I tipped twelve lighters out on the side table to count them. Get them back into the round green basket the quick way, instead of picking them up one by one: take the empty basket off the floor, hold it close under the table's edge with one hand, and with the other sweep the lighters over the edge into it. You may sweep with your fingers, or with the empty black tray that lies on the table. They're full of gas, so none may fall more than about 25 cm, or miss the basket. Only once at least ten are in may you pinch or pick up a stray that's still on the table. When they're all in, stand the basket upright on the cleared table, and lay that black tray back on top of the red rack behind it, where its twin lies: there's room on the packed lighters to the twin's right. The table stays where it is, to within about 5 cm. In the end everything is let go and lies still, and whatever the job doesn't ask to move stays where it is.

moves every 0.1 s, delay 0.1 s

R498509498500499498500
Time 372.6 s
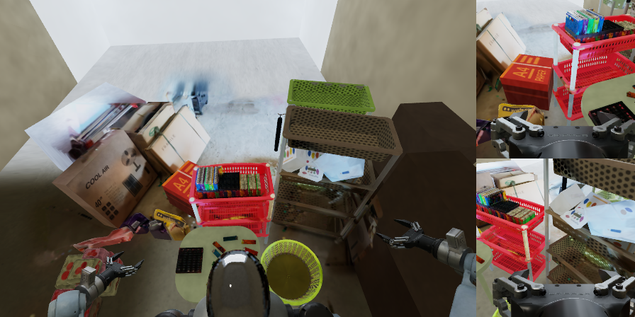C547 R633714355461556573587496549104e620708228 L377755347527558577594501466104e387719204

R495518497501497497500
R493526496501496496500e492490486 Le498481498
R492528495500496496500e491485485 Le497475497
R492531493499496496500 L500502499
R491529495500496496500
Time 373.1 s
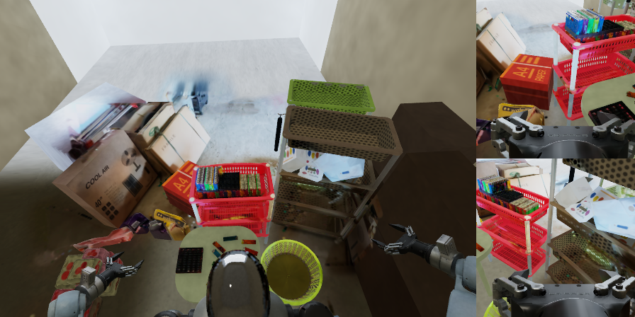C547 R631724353461557572584490554104e617705224 L377755346527559576594501466104e386714204

R492528495500496496500e494495491 Le498480499
R491528495501495496500e494492491 Le497475499
R492530494500496495495 L500502499
R492529494500496496495
R491528494500495496494
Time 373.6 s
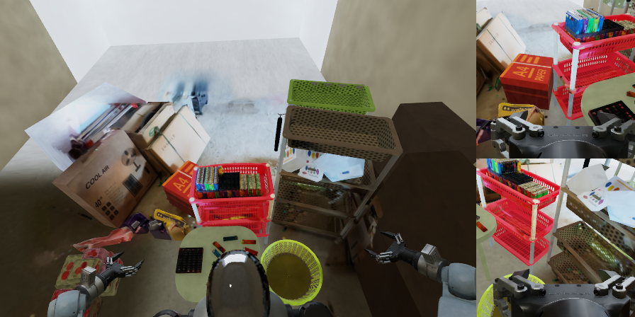C547 R627738351460560570578482560102e614704220 L377755347527559576594501466104e386709204

R492528495501496496500 Le498479500
R491527495501496495500 Le498478500
R491528495501495495500e496497495 L499502499
R491527496501495496500e498496497
R492529494500496496500
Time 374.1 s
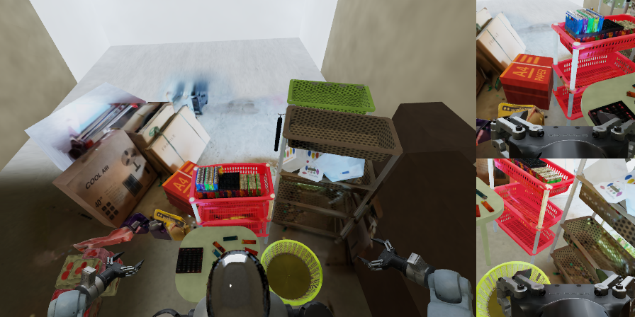C547 R624752348460562568571474565098e612705217 L377755347527559576594501466104e385705204

R492528494500496496500 Le499486501
R491528494500495496500 Le499485501
R491527495501495495495 L499501499
R491527495501496495495
R491527495501496496495
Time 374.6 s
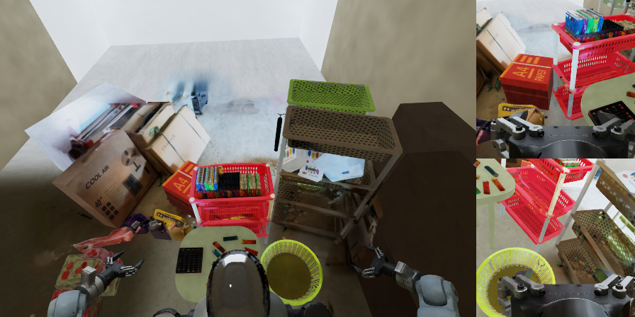C547 R621766345461565565563468570096e611705216 L377755347527559576594501466104e385702204

R491527495501495496500
R492527495501495496500
R491527495501496496500
R491527495501496496500 Le500493500
R490527495501495495500 Le500493500
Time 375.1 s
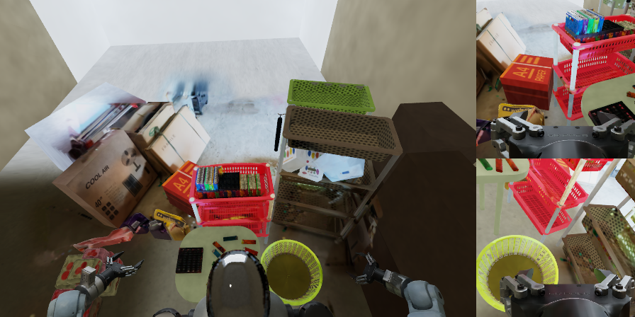C547 R617780343462567563555462574092e611706215 L377754347527558577594501466104e385701204

R491527495501495495500
R490527495501495496500
R491527496501495496495
R491527496501495496495
R491526496501496496495
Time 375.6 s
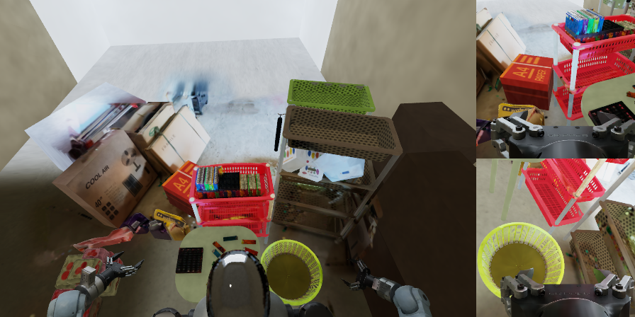C547 R613794340463570561544456578090e611708216 L377755347527559576594501466104e385700204

R492527495501496496500
R491527496501495496500
R491527496500495495500
R492527496501496495500
R491526496501496496500
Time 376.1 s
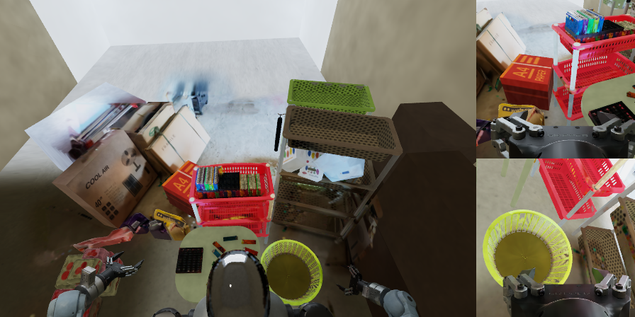C547 R610809338465573559533451581087e612712217 L377755347527559576594501466104e385700204

R491527495501495496500
R492527496501495496500
R492527496501496496495
R492527496501496496495
R492527495501495496495 L506505504499507502493
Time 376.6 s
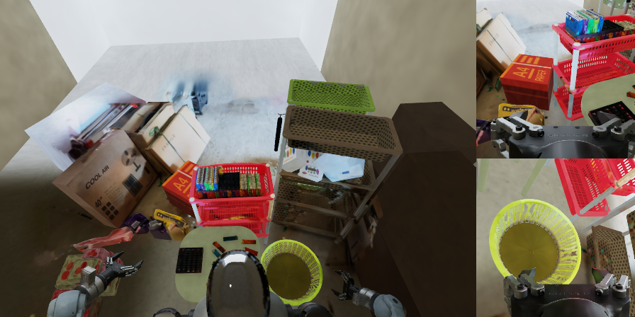C547 R606822335466575557522447582085e612716219 L377755347527559576594501466104e384699205

R492527495501495495500 L511510509497515503493
R492527496501496495500 L513512511496518504486
R492527496501496496500 L510512511497518504490
R493528495500496496500 L511512510497518504486e473507531
R494528495500496496500 L510513510496518505490e474509532
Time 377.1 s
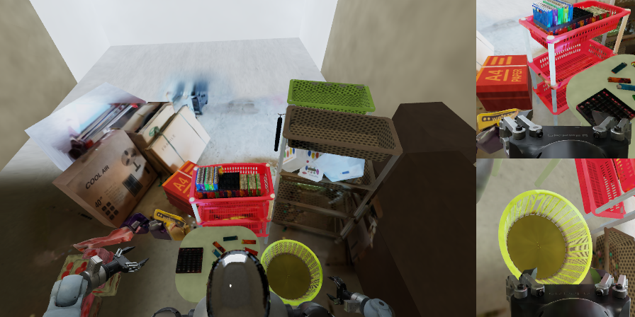C547 R602836333468577555510445583082e612722221 L384759351543564564581505441089e373698217

R494527496501496495500 L511511511497518504486
R494527496501496495500 L511510511497518504490
R492527496501496496495 L510511510497518504487
R493528496501496496495 L510511511497518504491
R494528495501497496495 L510512511496518504487
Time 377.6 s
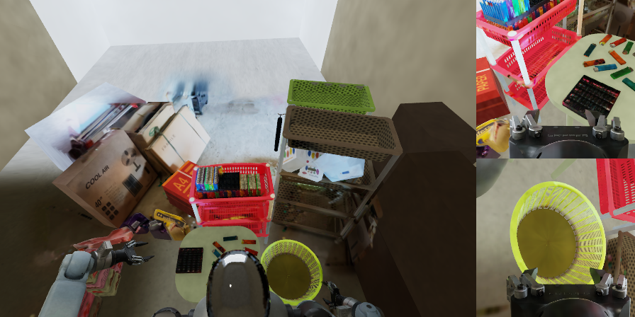C547 R599850330471579554498443582079e612729223 L390765356556571544556507418069e362700235

R494528495501497496500 L510511511496518504490
R493528495501496495500 L510512511497518505486
R493528496500496495500 L510512510497518505490
R493528496500496496500 L512513510497518504486
R494527496501496496500 L512514511497518504490
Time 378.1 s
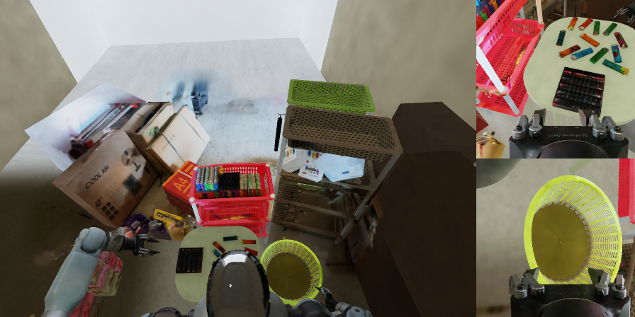C547 R595864328473581553487443581076e610737225 L397771361560577520525505403050e355702257

R494528495501497496495 L513518510497515504489
R494528495501497496500 L514521509497513503493
R494528495501496495500 L513525504497509502494
R494528495501496495500 L513526502498505501500
R496517497 L506517499
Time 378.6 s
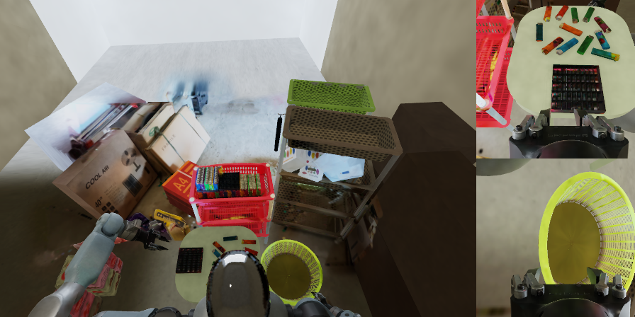C547 R592878325476582552476443579072e607745228 L405781366559581503502502400036e354705275

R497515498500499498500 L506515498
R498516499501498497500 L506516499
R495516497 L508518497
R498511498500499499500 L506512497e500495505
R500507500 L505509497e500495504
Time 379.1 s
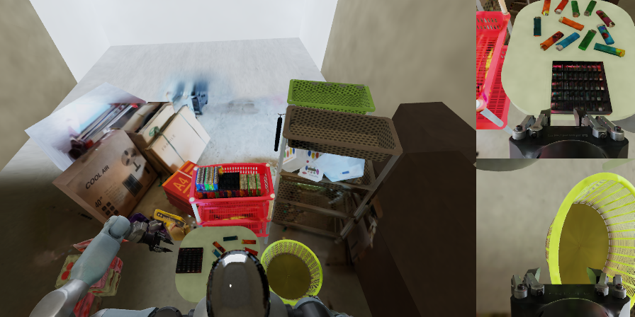C547 R590886324478582552472443578072e604750229 L408788366559581502502502400035e354705278

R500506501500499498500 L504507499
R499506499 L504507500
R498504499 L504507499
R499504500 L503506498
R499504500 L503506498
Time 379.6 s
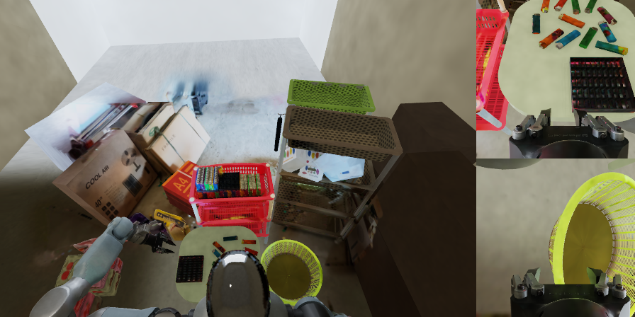C547 R590889323478583551470444577072e603752230 L409792366559581502502502400035e354704280

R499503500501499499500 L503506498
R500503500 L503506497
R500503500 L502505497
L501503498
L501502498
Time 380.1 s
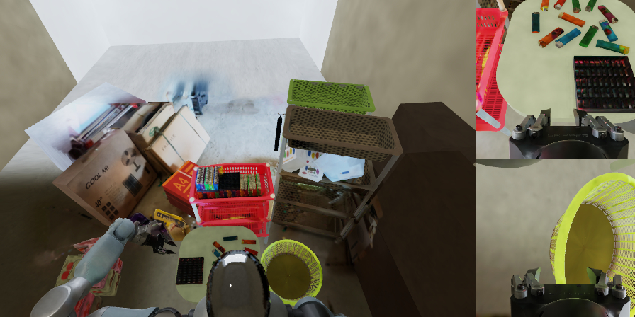C547 R589890323479583552469444577072e603753231 L410794366559581502502502400035e354705280

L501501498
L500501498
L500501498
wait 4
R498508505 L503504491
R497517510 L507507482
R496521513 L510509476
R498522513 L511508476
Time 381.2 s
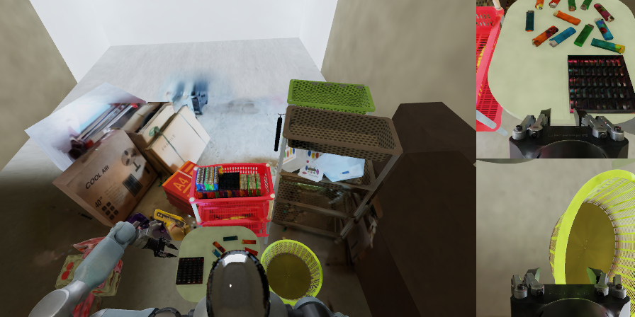C547 R589894326479583552469444576072e601757233 L412796361559581502501502400035e354704277

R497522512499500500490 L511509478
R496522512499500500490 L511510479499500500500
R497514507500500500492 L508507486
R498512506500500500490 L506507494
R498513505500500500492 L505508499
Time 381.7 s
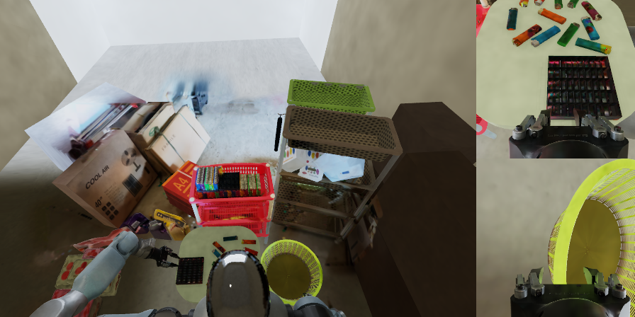C547 R587904331479583552469444577062e597765241 L416800352558581501501501400035e354704271

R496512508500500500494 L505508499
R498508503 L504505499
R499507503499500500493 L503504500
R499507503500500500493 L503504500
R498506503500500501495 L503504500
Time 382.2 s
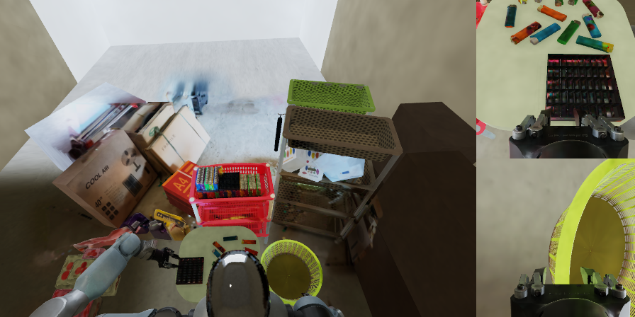C547 R586908334479583552468444577052e595769245 L417802352558581502502501400035e354704272

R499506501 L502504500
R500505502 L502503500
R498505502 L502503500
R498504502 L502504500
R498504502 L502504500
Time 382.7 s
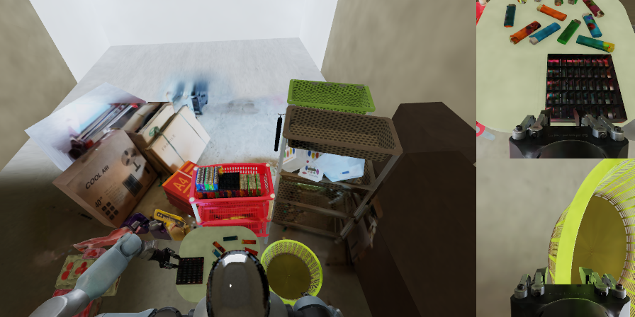C547 R586911336479583552469444577049e593771247 L418804352559581502502501400035e354704272

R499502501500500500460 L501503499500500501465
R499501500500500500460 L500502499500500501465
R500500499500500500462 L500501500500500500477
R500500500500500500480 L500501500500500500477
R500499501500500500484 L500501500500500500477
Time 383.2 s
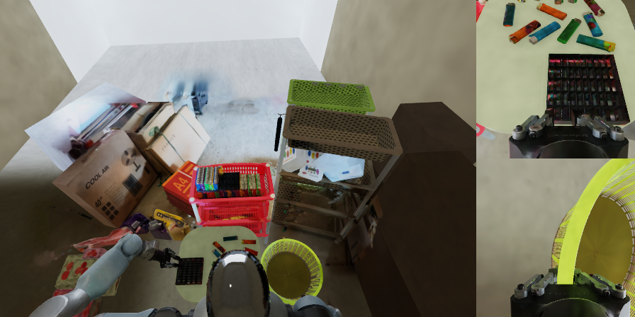C547 R585912336479583552469444577017e593772248 L419804352558581502501501400025e354704273

R500499501500500500484
R500498501500500500484
hold
hold
hold
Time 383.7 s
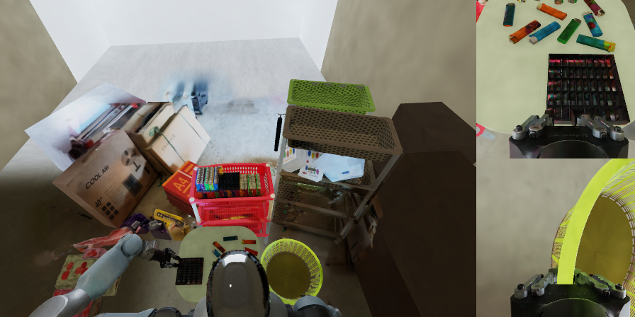C547 R585912336479583552469444577017e593771247 L419804352558581502501501400025e354704273

hold
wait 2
R501484500500499499490
R503468500499499498490
R504452502500497499490
R501444503501495500490
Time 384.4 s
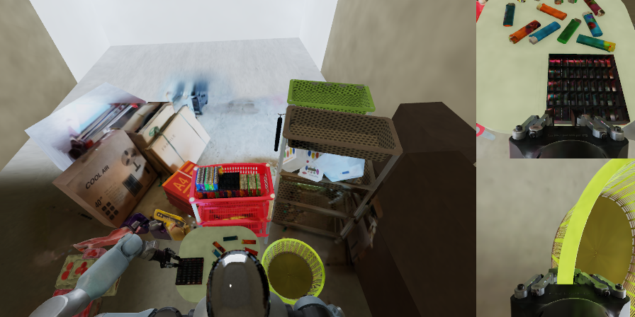C547 R587904335480584550467446578017e597766243 L419804352558581502501501400025e354704273

R502442500500494500490
R500441498500494500490
R498441497501494500490
R496442496501493501490
R491443493501491501490
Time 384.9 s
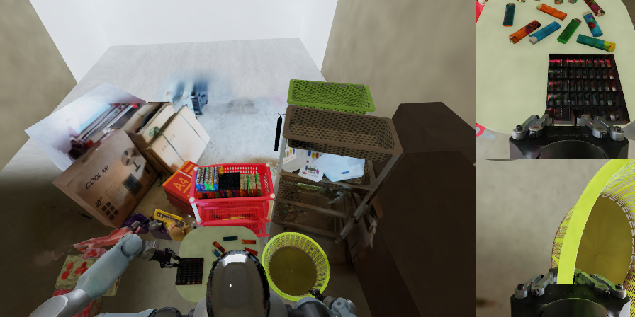C547 R589875334476585548460447574017e610746234 L419804352558581502501501400025e354704273

R488444492500490500490
R480446490500489500490
R477447490500489501490
R475451490500489501490
R476453492500490500490
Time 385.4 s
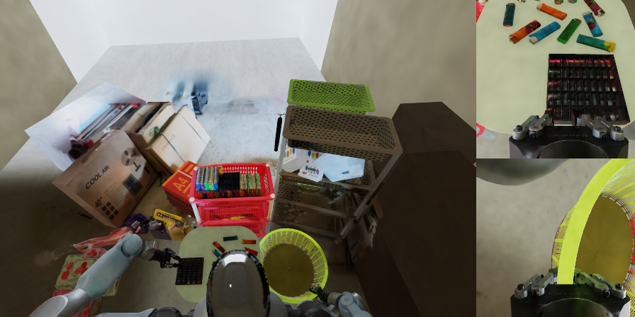C547 R582848330468584543448446566017e619724230 L419804352558581502501501400025e354704273

R477464496500492500490
R478473501501495501490
R487486501
R495495500
hold
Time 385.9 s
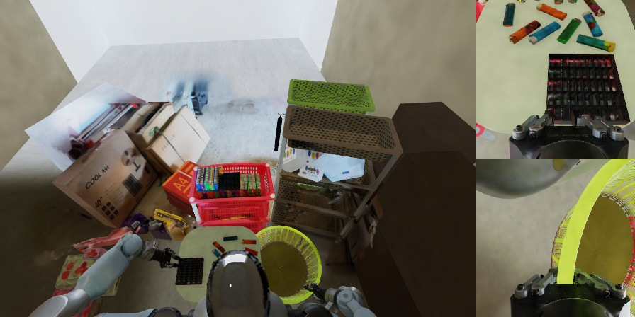C547 R574834329464584541442446561017e619715228 L419804352558581502501501400025e354704273

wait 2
L500494500
L500488500
L502486511500500503490
L505487523501501505490
L509487529501503506490
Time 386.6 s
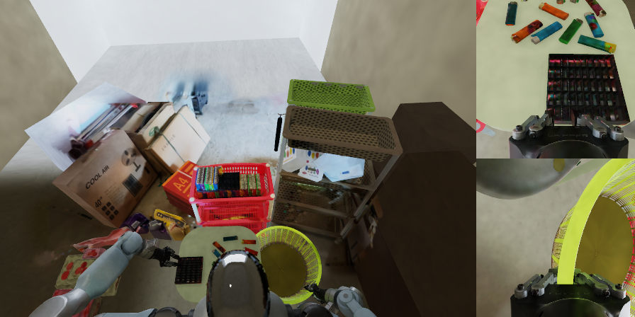C547 R574834329464584541442446561017e619715228 L419802354555583501502500400025e354704274

L507488529501503507490
L510494525501502505490
L514501520501502503490
L520502514
L525500509500502501490
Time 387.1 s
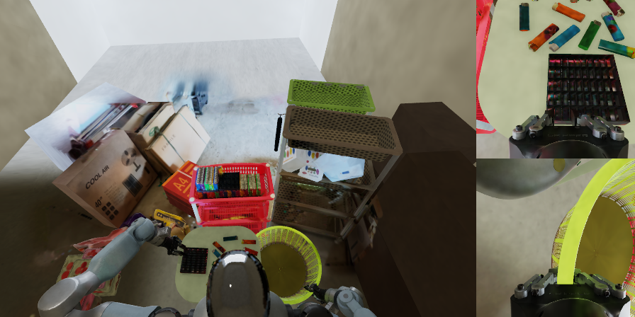C547 R574834329464584540442446561017e619715228 L425801365548588500498501400025e355705287

L529498506
L531498506
L530497505501502499490
L530497505501503499490e506496521
L530497505e506495522
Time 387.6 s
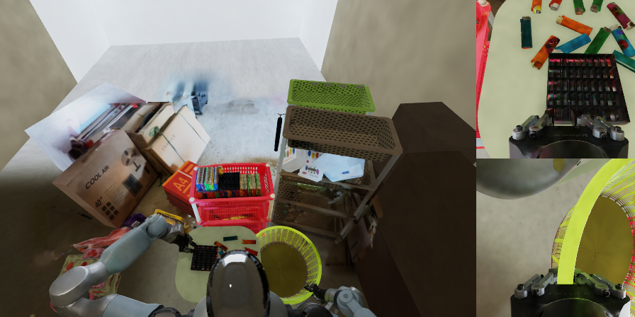C547 R574835329464584540442446561017e619715228 L438801368547588499496501400025e358706297

L529497505500502500490
L529496504
L530496504500502499490
L530496504500503499490
L530497504
